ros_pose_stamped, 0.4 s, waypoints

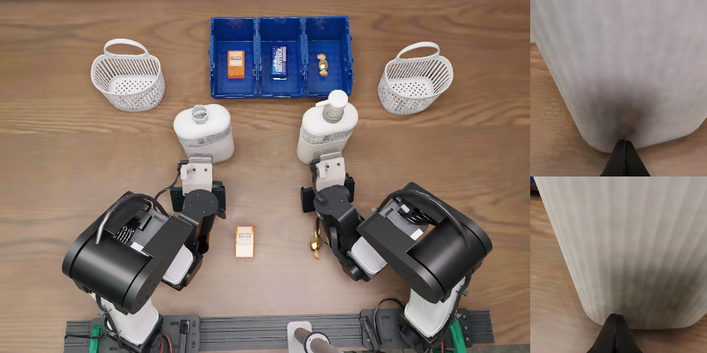R 322 -85 25, 89 16 -43, 18 -98 2, 0. L 321 149 29, 90 -2 -43, -3 -100 -1, 0. Camera 30 36 908, 29 -2 -96, -3 -100 1
right_pose: {position: {x: 0.3221, y: -0.0846, z: 0.0250}, orientation: {x: -0.842, y: -0.083, z: -0.532, w: 0.041}}
right_gripper: {position: 0.0000}
left_pose: {position: {x: 0.3207, y: 0.1493, z: 0.0289}, orientation: {x: 0.846, y: -0.015, z: 0.533, w: 0.001}}
left_gripper: {position: 0.0000}

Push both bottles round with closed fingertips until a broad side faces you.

right_pose: {position: {x: 0.3348, y: -0.0819, z: 0.0303}, orientation: {x: -0.835, y: -0.035, z: -0.549, w: 0.016}}
left_pose: {position: {x: 0.3321, y: 0.1509, z: 0.0331}, orientation: {x: 0.847, y: -0.039, z: 0.530, w: 0.021}}
